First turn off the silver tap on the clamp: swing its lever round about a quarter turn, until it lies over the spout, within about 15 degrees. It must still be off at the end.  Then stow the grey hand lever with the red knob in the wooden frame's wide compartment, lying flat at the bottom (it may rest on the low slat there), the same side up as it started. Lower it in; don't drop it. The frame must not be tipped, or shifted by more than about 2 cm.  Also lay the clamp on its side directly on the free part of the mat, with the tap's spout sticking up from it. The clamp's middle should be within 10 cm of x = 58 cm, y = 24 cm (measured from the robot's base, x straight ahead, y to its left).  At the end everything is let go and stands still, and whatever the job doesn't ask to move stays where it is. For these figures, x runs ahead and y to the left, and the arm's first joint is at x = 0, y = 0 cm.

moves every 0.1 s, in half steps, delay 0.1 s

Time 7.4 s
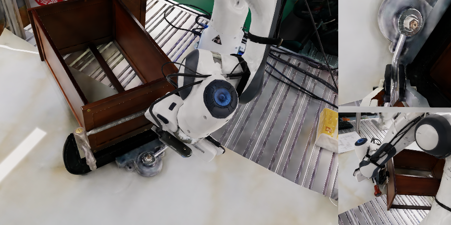C552 R519688363483594528416471546008e551541423

R501496498500500500493
R501496498500500500493
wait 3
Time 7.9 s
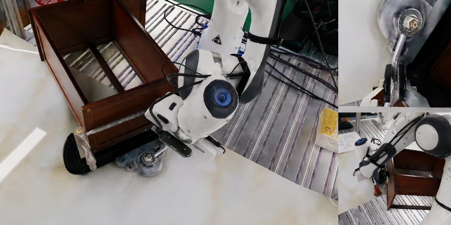C552 R519688363483594528416471546008e551541423

hold
hold
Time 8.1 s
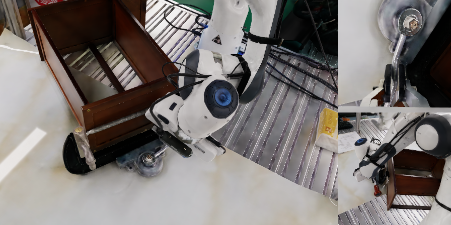C552 R519688363483595528416471546008e551541423

hold
hold
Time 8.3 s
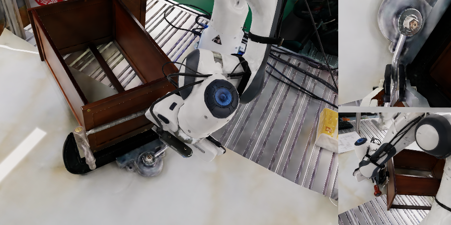C552 R519687363483595528416471546008e551541423

hold
R506472492
R511442483
R514410478
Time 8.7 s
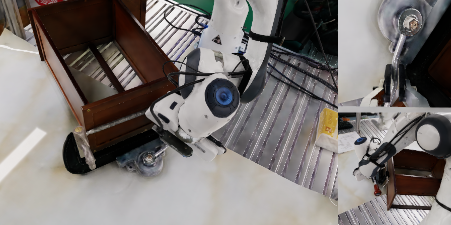C552 R520682362483594528416471546008e553539426

R513404480
R507392490
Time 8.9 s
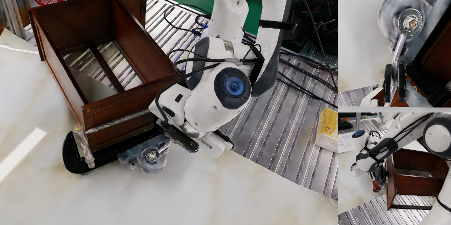C552 R522672360483594528416471546008e555536432

R504378495
R500368500
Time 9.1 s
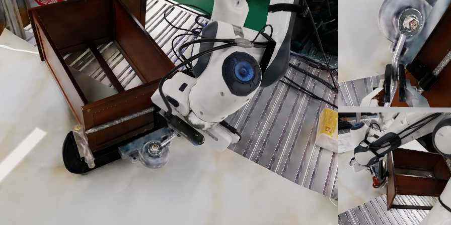C552 R522663359483594528416471546008e556534436

R499370502
R478386519498486499493
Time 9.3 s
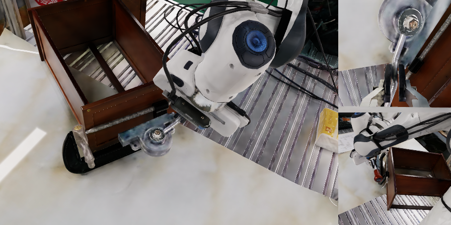C552 R522649359483595528416471546008e558531444

R460392535500474497493
R430426565498460496493
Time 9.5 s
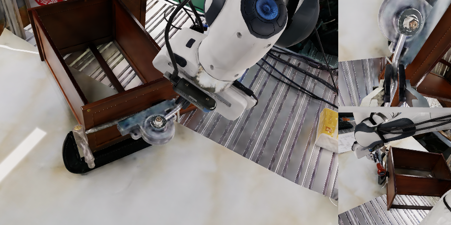C552 R518634363482595526411473538008e560529454

R413456577496450495493
R403492584494446495493
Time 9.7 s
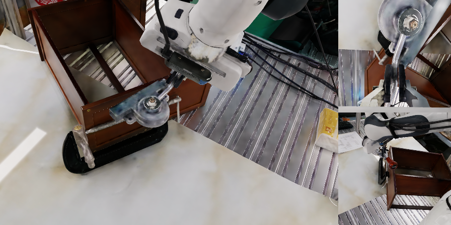C552 R512629369480595523407474525008e562528462

R403500587494444495493
R405502584495442494493
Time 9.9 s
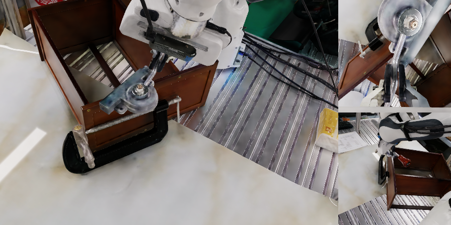C552 R502628378478596518403477506008e563528471

R404500582495444494493
R403500584495444494493
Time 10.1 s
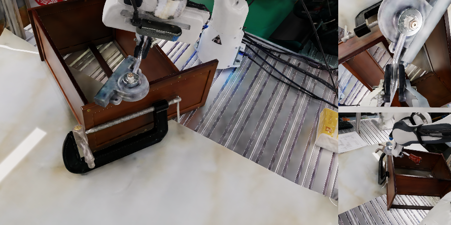C552 R493628387478597512403480486008e564529479

R404500582494444495493
R406500579494444495493
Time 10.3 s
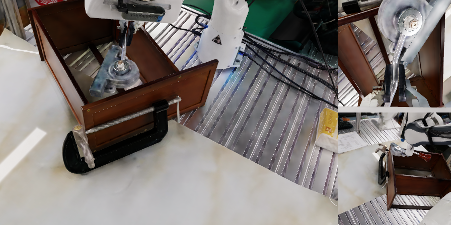C552 R483628397479598506408483466008e564530485

R407500578494446495493
R433514554495462496493
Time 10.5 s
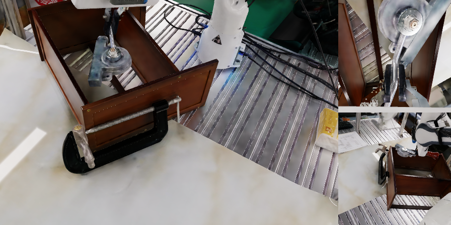C552 R474629406481598501416484448008e563531489

R458526528497478498493
R486520499497490500493
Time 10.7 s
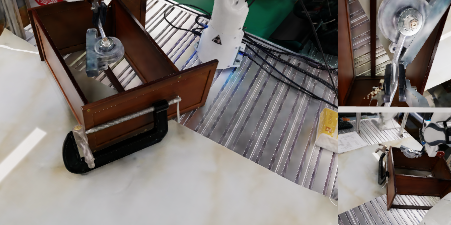C552 R467630412483599497422485439008e562532491

R490506493
R492492494
